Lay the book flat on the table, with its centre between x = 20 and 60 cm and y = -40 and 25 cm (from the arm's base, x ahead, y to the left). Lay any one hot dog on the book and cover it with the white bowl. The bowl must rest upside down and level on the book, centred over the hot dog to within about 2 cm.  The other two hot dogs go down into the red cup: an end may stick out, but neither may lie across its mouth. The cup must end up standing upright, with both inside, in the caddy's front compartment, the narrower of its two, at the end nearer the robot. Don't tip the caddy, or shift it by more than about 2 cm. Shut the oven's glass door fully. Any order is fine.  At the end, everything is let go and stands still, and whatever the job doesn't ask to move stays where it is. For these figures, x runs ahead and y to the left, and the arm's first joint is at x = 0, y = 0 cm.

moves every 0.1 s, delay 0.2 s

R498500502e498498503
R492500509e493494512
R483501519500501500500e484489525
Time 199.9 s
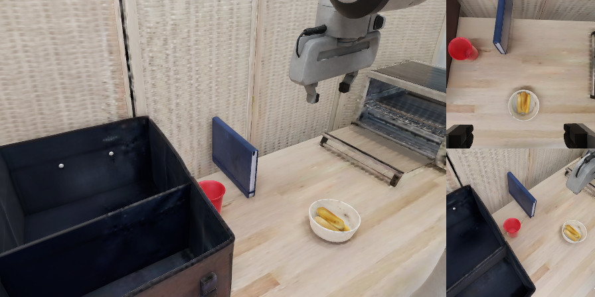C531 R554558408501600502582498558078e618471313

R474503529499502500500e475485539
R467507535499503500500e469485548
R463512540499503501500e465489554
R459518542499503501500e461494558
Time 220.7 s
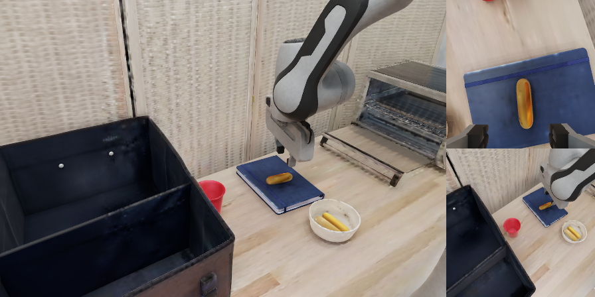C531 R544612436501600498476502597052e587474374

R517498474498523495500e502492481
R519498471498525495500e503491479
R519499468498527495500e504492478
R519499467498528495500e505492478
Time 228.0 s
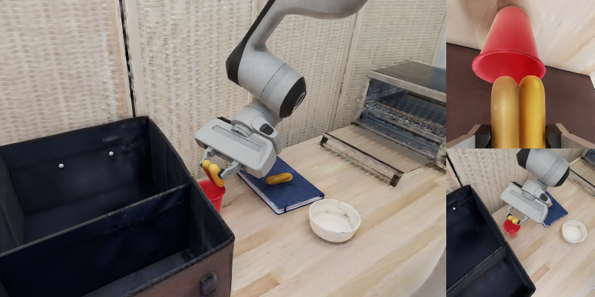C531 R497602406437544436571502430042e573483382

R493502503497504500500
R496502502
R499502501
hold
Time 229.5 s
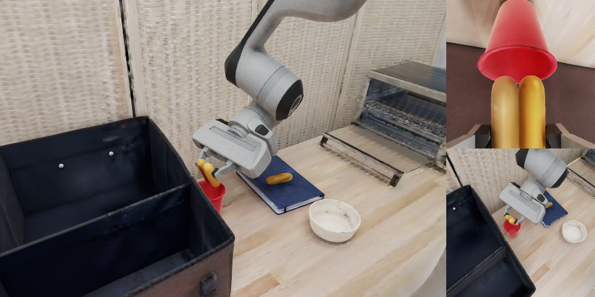C531 R494602407434542438568499427042e573484384

R499514501
R499507501
R499506500
R499507501
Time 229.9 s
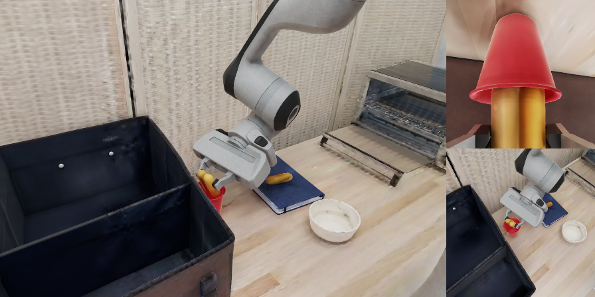C531 R495609407434542438568499427042e571488387

R499508501
R499507501
R499507501
R500506500
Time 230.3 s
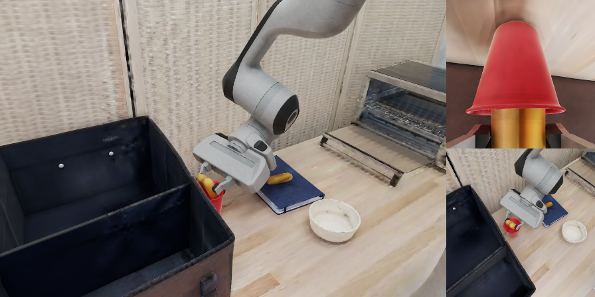C531 R494612407434542438568499427042e570490389

R500503500
hold
hold
hold
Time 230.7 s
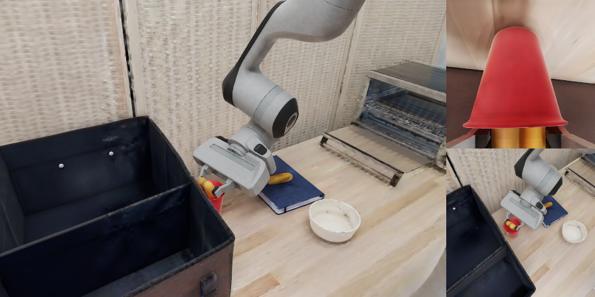C531 R494614407434542438568499427042e569491390

R499500501501500500514
R500500500501500500510
R500500500500500500505
hold
hold
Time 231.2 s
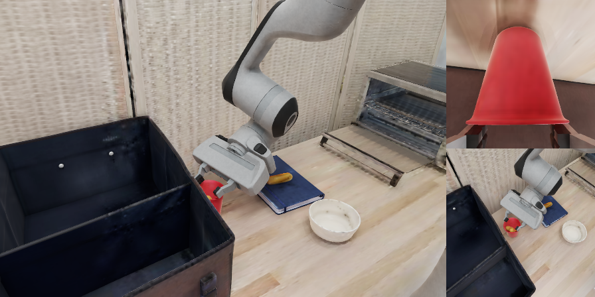C531 R494613407434542438568500427052e569491389

hold
hold
R500494500
R500488500
R500469500500500500472
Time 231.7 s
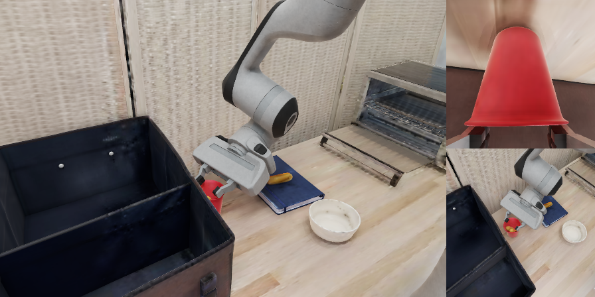C531 R494613407434542438568500427050e570490389

R501456499500500500472
R502469499500500499486
R502492499500500499508
R502507498
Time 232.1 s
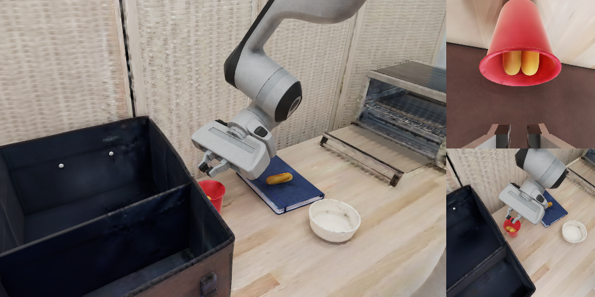C531 R494601408433542438568500427017e573485384

R500503500
R499497501
hold
hold
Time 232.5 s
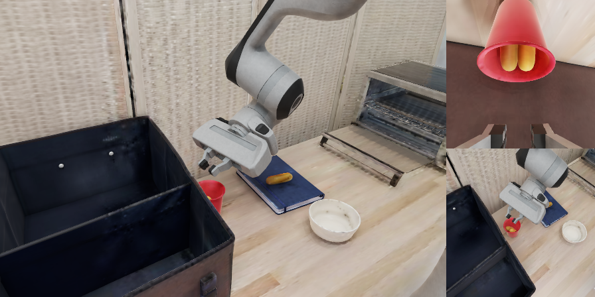C531 R494601407434542438568500427021e573483383

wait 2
R502497501506494500500
R504495503513488501500
R504493504515486501500
R505494502514487500500
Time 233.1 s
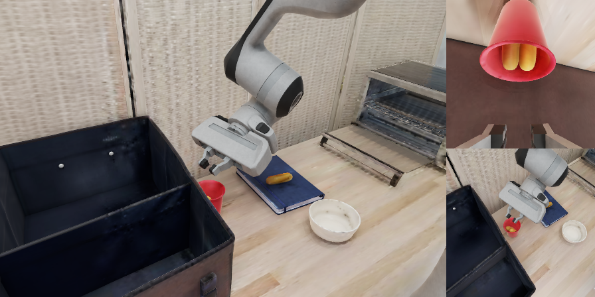C531 R495600408439547437574507433021e574482381

R506497502514487500500
R505497503514487501500
R505498503514487501500
R506499503514487500500
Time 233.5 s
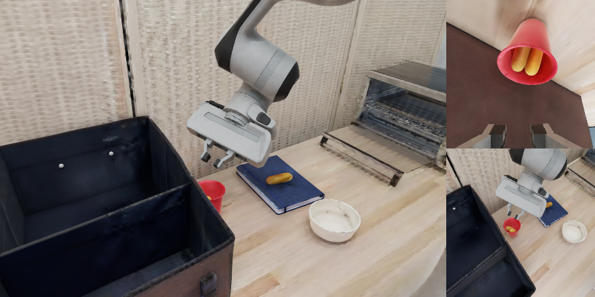C531 R497598409449558437584519450021e574480377

R506499503514487500500
R505500503515487501500
R506502503515487501500
R506503502514487500500
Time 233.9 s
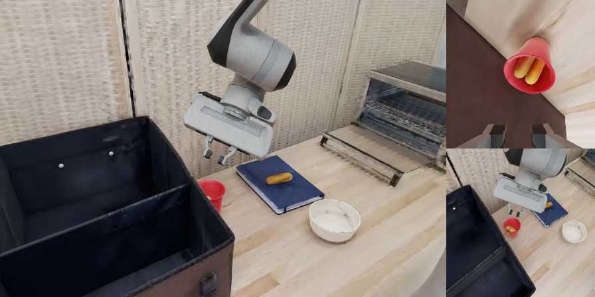C531 R499597410460571442591529472021e575477374

R506504502514487500500
R505504504514487501500
R506506503514487501500
R505506503514487501500
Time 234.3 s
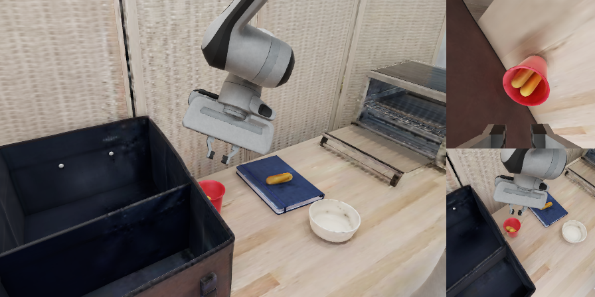C531 R501598411469582452594534498021e575476370

R505508503515487500500
R505508502515487500500
R505509502514488501500
R505508502512490501500
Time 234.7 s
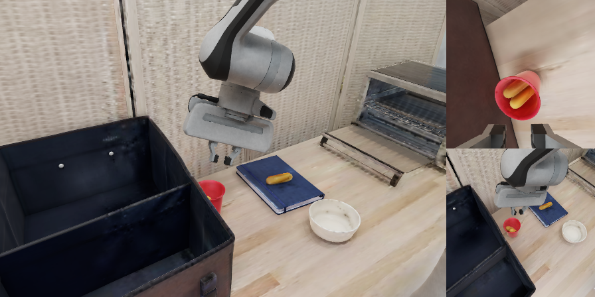C531 R503601413477591467590533527021e575475367

R504507502508492500500
R502506502507493500500
R502506503508492500500
R503508502510492500500
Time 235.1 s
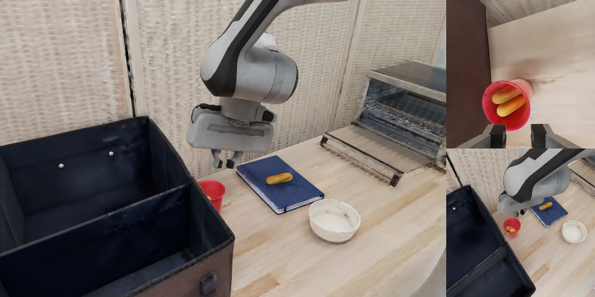C531 R504603414479595476586530542021e574474366

R502506500506495500500
R501504501503497500500
R501502502502497500500
R500502502502498500500
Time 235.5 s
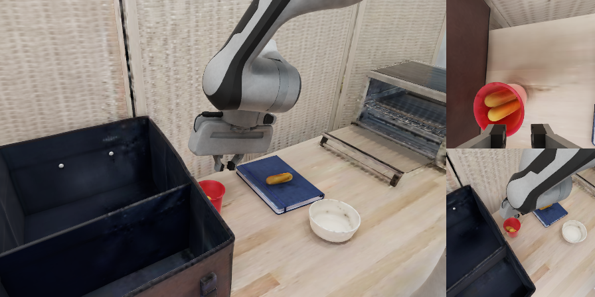C531 R505605414480597485582525552021e574474365

R500502500
hold
hold
hold
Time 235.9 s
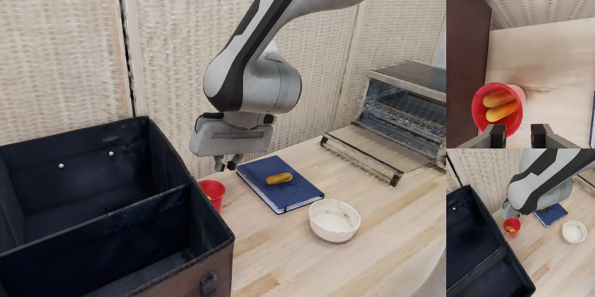C531 R505606415480597486581524554021e573475366

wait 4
R498512499
R496521498
R495524497
R495516498
R496509498
R497508498
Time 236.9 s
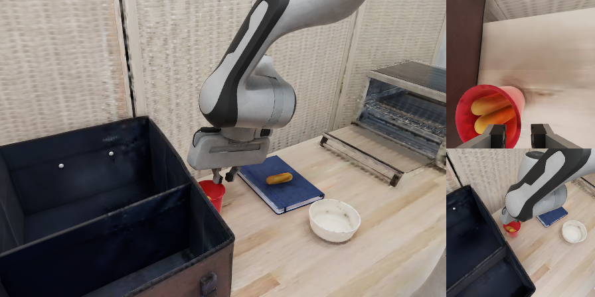C531 R504614414481597486581524554021e569478370

R498508499
R498506499
R498505499
R498506498
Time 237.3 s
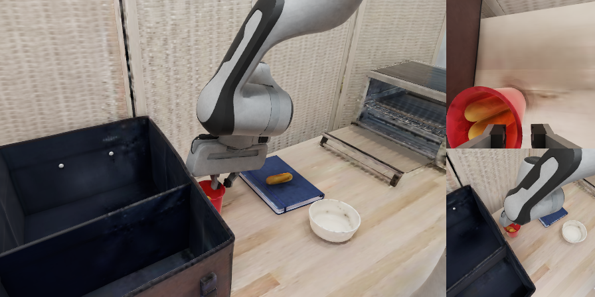C531 R503617413481597486581524554021e567480372

R498507499
R498506499
R498502500500500501479
R499499500500500501479
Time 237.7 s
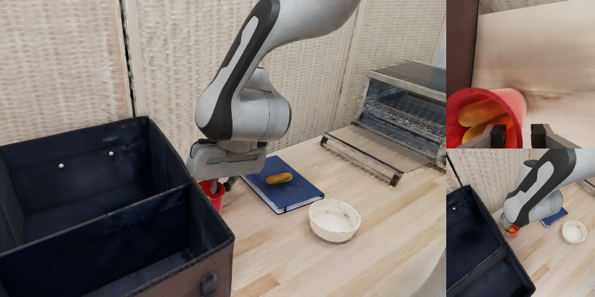C531 R503620413481597486581524554021e566481374

R500499500500500501495
R501499499500500500495
R500499499500500500495
hold
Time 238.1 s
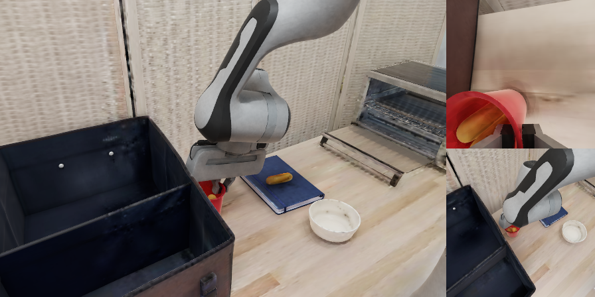C531 R502620413480597486580524555006e566482374

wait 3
R500474499
R500450499
R501434497
R501440495
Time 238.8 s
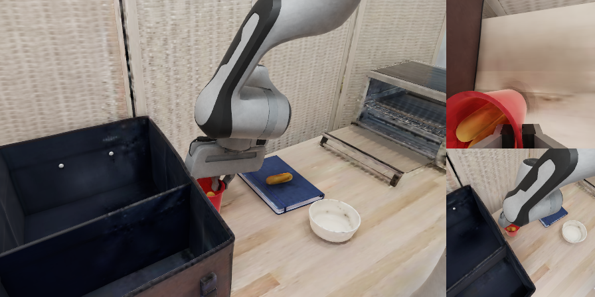C531 R502614413480597487580524555006e568479371

R498449492
R495448488
R493445484
R493445484
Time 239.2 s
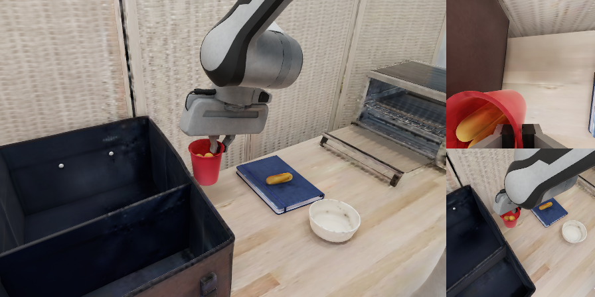C531 R501589411480597487580524555006e581469356

R491454483
R490462481
R487479476
R486488473
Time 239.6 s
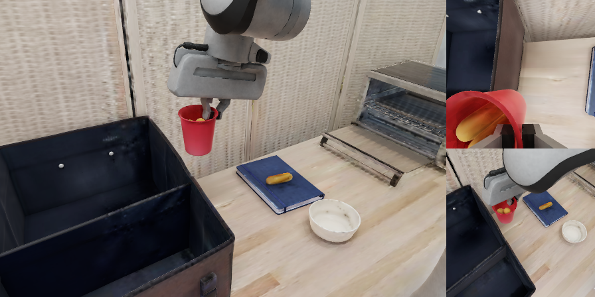C531 R496566403480597487580524555006e591466343

R484498471
R484499471
R484500470
R484500470
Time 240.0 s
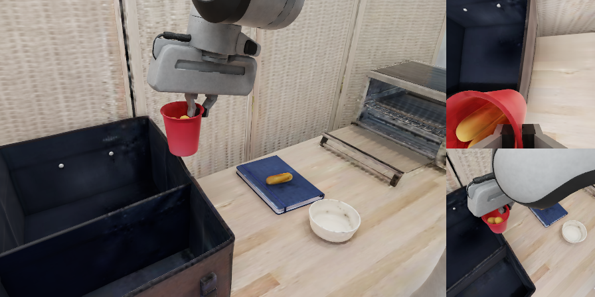C531 R491563392481597486580524555006e592465340

R483500470
R483500470
R483501470
R482501471
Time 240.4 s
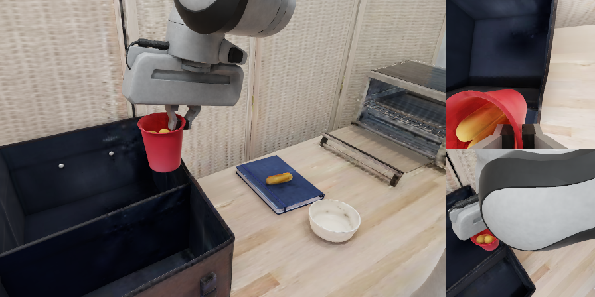C531 R484562379480597487580524555006e592465338

R482501471
R482500471
R482500471
R481500471
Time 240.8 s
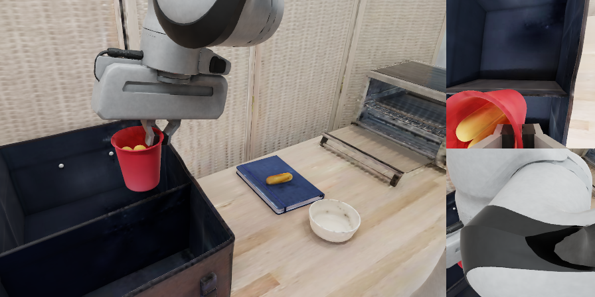C531 R476563364480597486580524555006e589466337

R481501471
R482501471
R482501471
R483502473
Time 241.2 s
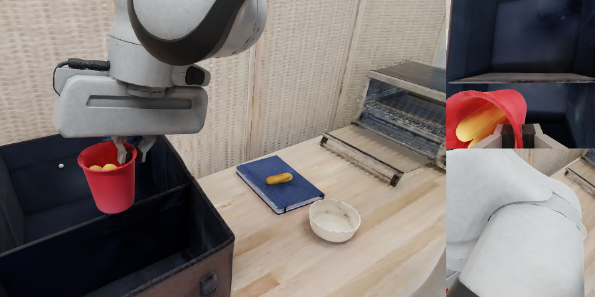C531 R469563351480597486580524555006e586466338

R484505474
R488512481
R490518486
R494527494
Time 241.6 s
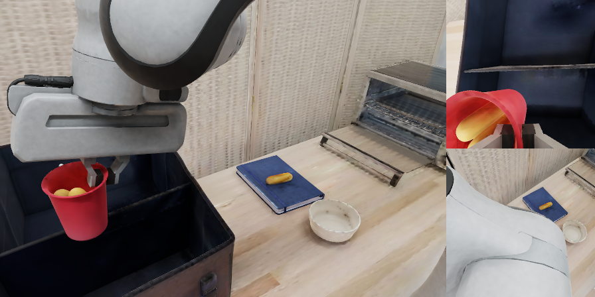C531 R463565340480597486580524555006e581467339

R496532498
R499536500
R499535500
R499534500
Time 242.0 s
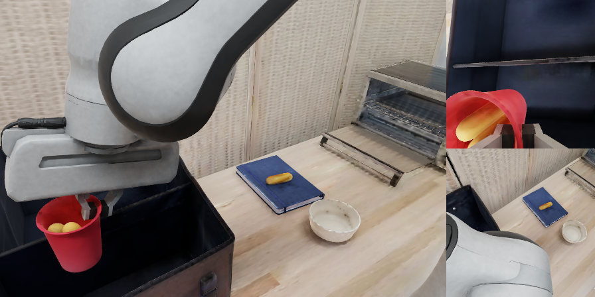C531 R462577338481597486580524555006e573470343

R499534501
R499535501
R499536500
R499535500
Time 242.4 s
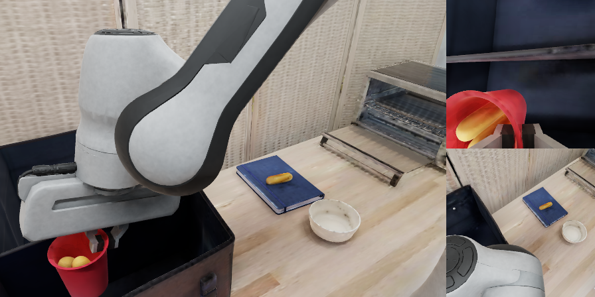C531 R462592338481597486580524555006e564474348

R499532501
R499527501
R498521501
R498511500
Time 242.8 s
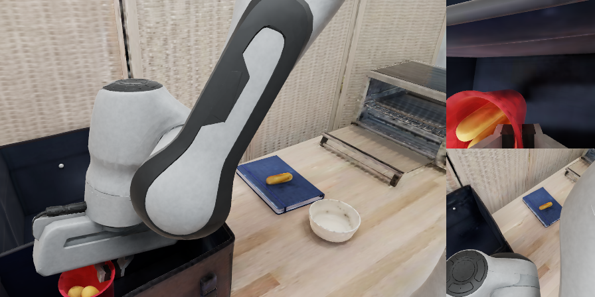C531 R462604338481597486580524555006e557479352

R498509501
R499509501
R499512501
R499510501
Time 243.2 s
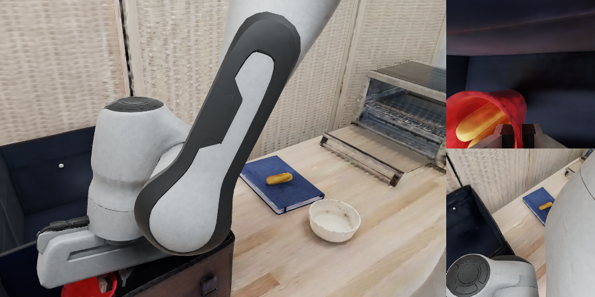C531 R462610338481597486580524555006e553482353

R499507501
R499507500
R499508500
R498509501
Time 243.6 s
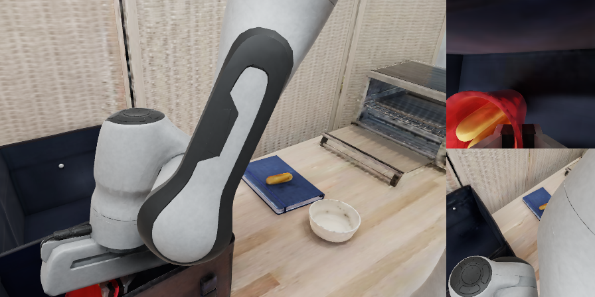C531 R462613338480597486580524555006e550484353

R499505501
R499502501
hold
hold
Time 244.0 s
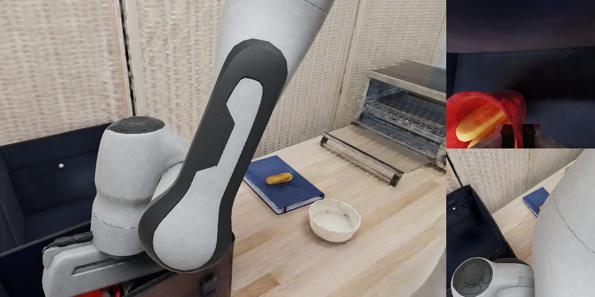C531 R462616338480597486580524555006e549485354

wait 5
R500500500500500500519
R500500500500500500519
R500500500500500500516
hold
hold
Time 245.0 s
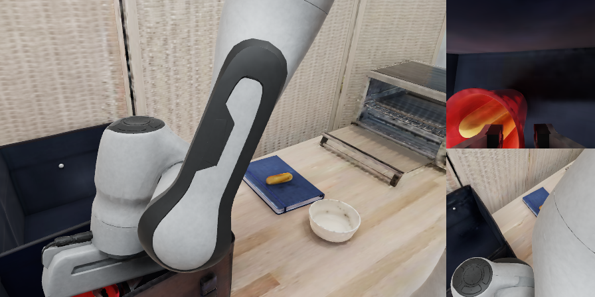C531 R462616338480597486580524555025e549485354

hold
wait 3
R502476501
R504452502
R504435501
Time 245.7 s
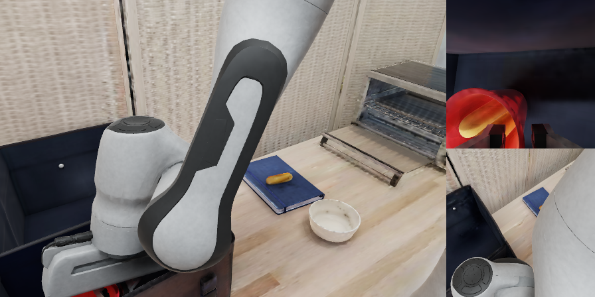C531 R461615338480597486580524555022e551484353

R502439499
R502448499
R506448502
R519451510
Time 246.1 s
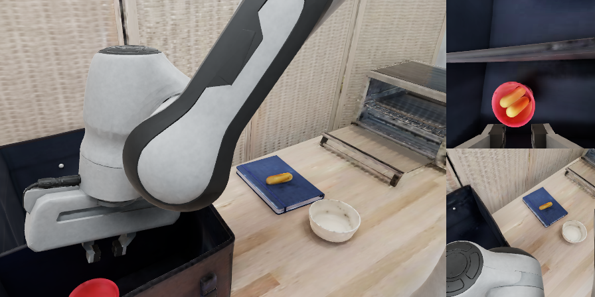C531 R462590339480597487580524554022e566473347

R530455514
R537460519
R537460518
R522476511
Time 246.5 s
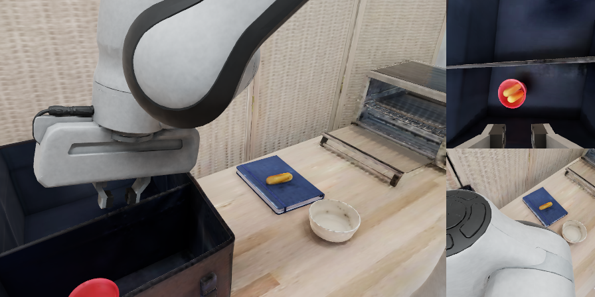C531 R472568344480597487580524554022e585467337

R509492504
R499505499
R498502500
hold
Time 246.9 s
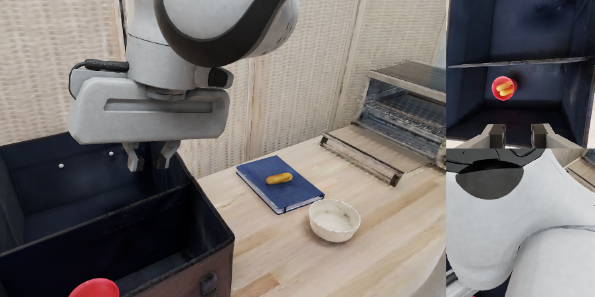C531 R478561347480597487580524554022e595465330

hold
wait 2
R502503504498502499500e499500501
R509511516495506497500e496500504
R518522532491512495500e493500508
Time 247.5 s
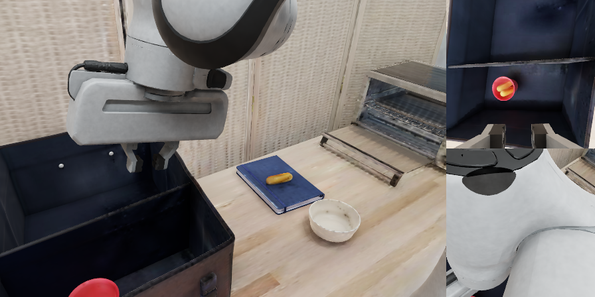C531 R478561348480597486581524554022e594465331

R528531545486518494500e490500513
R537536551481523494500e489500518
R546539553478527494500e489501522
R553540552475531496500e490501526
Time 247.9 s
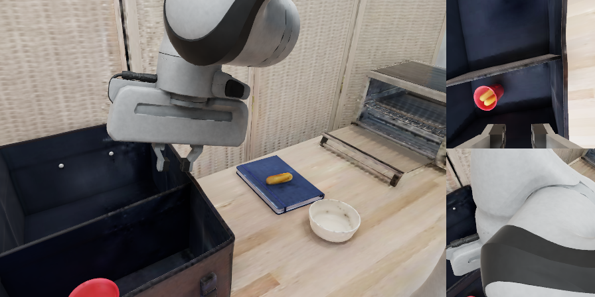C531 R487571362484595474593524530022e592466335

R558539547473535499500e493502529
R560536541472539502500e497503531
R560532535473541505500e502504532
R558528531474543508500e506505533
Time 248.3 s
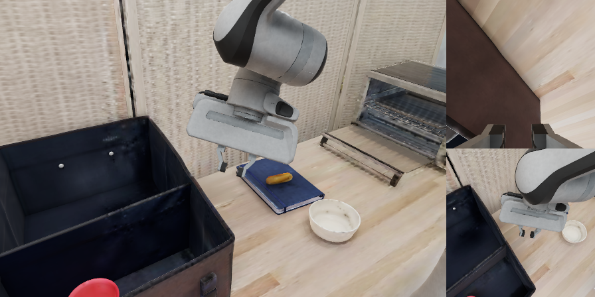C531 R511588384469582451594518471022e588466347

R556524527476545510500e511506532
R554520525479545512500e516506531
R552516524484545513500e522507529
R551514523485547512500e526507526
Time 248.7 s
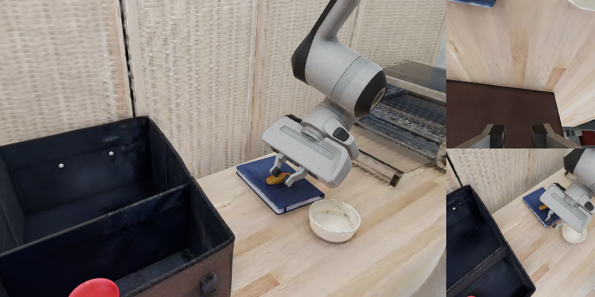C531 R535600398429557458553503415022e591468360

R552515520488546512500e528508523
R546512514492538510500e525507518
R537509513494532507500e520506512
R532507510496526504500e517504506
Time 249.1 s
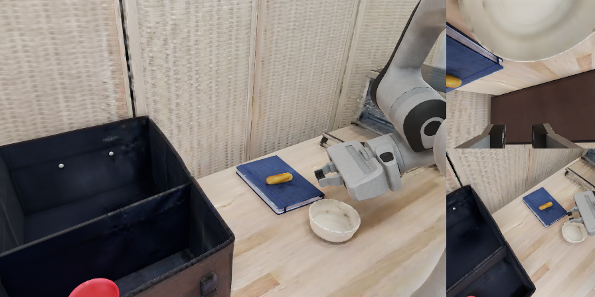C531 R558605407408538505489486402022e602471370

R525506504498519503500e514503505
R513503502499511502500e508502503
R503501501500504501500e502501502
hold
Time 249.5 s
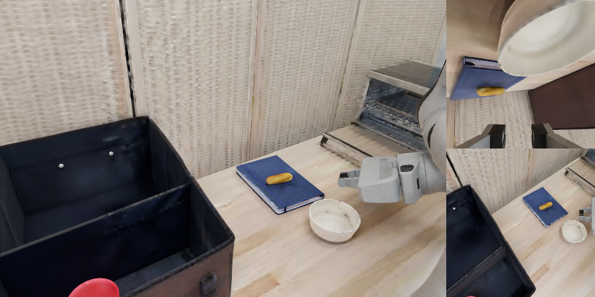C531 R570608411412534534457479412022e608473373

hold
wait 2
R500514500
R500524501
R500528501
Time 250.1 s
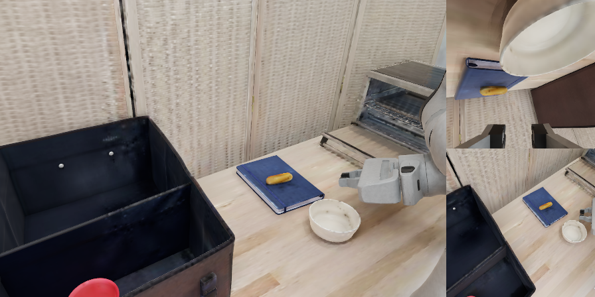C531 R570609411413533536456479413022e609474375

R500519502
R500512501
R500507500
R500508500
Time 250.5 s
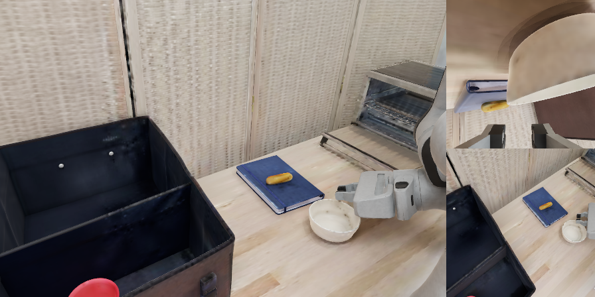C531 R570618411413533536456479413022e612481387

R500507501
R500508501
R500508500
R500507500
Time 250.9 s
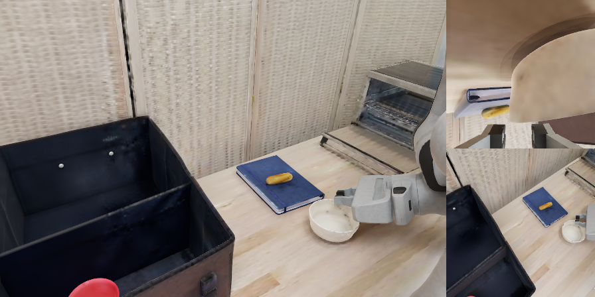C531 R570621411413533536456479413022e613484390

R501507500
R501505501
R500503501500500500478
R500500500500500500478
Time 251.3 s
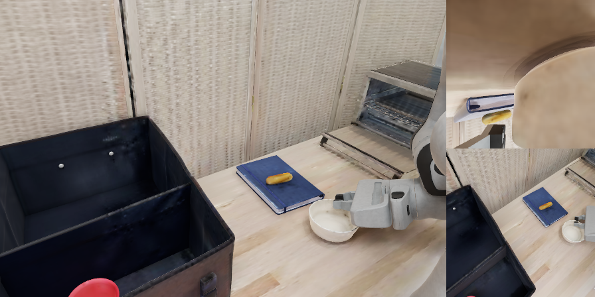C531 R570624411413533536456479413022e614487393

R500500500500500500493
hold
hold
hold
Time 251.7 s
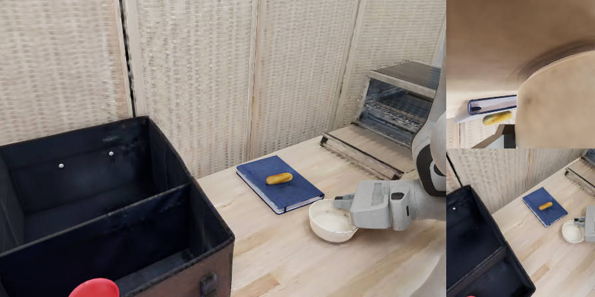C531 R570625411413533536456479413003e614486392

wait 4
R494477502501502501497
R488455505502503503497
R475444510505506505497
R467452514506508507497
R463462514506509508497
R467464513506508507497
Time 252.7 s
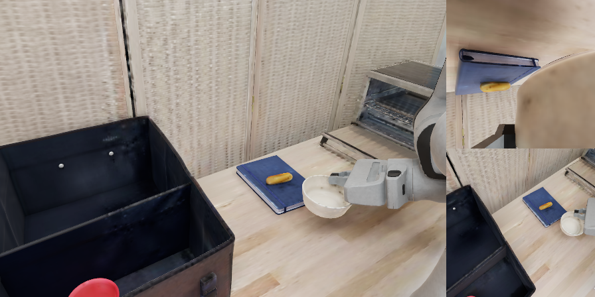C531 R563607415414526543451481415003e608475378

R483477507521501493497
R495494500535494479497
R504504499539494475497
R502502500540493475497
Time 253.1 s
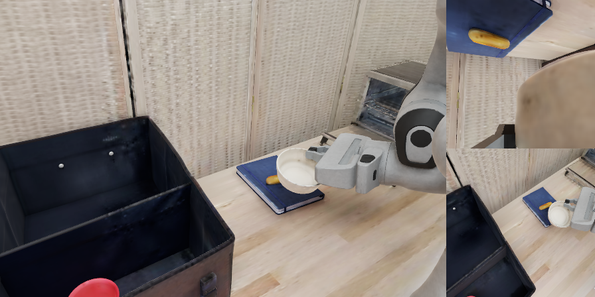C531 R552596419416516552450514415003e600470368

R499500499540492475497
R500500499539493475497
R501500500539493475497
R501500500539493475497
